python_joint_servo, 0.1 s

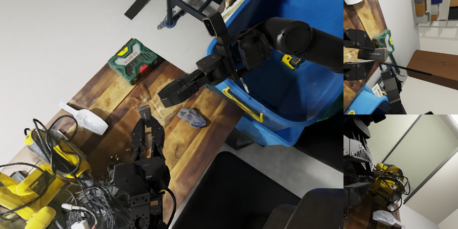R joints 12 -56 -12 -124 -104 43 14, 416 -127 266, 42 89 -19, 55 -41 -73, 44. L joints -18 33 -25 -140 69 57 27, 417 -51 240, 62 -68 -40, -68 -71 15, 23. Camera 282 27 764, 18 -25 -95, -82 -58 0
right.servo_j([0.204, -0.981, -0.218, -2.169, -1.822, 0.752, 0.237])
right.gripper.move(0.044)
left.servo_j([-0.318, 0.572, -0.442, -2.440, 1.212, 1.000, 0.473])
left.gripper.move(0.023)

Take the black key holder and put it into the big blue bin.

right.servo_j([0.187, -0.971, -0.194, -2.165, -1.817, 0.743, 0.235])
left.servo_j([-0.319, 0.572, -0.442, -2.440, 1.213, 1.001, 0.473])
left.gripper.move(0.000)
